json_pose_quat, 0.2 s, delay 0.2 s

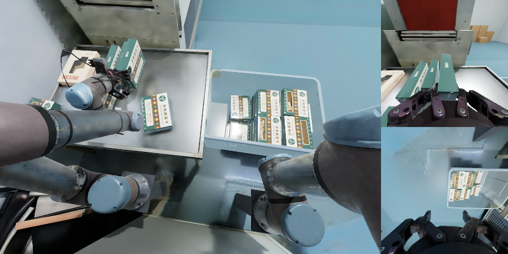R 371 -684 333, 50 -3 -87, 3 100 -1, 88. L 538 428 184, 83 -1 -55, -2 -100 -1, 46. Camera 73 8 766, 34 10 -94, 13 -99 -6
{"right": {"position": [0.371, -0.684, 0.333], "rotation": [0.257, 0.011, 0.966, -0.011], "gripper": 0.088}, "left": {"position": [0.538, 0.428, 0.184], "rotation": [0.001, 0.880, -0.011, 0.474], "gripper": 0.046}}

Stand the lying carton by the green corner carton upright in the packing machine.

{"left": {"position": [0.536, 0.428, 0.128], "rotation": [0.002, 0.878, -0.004, 0.479], "gripper": 0.005}}
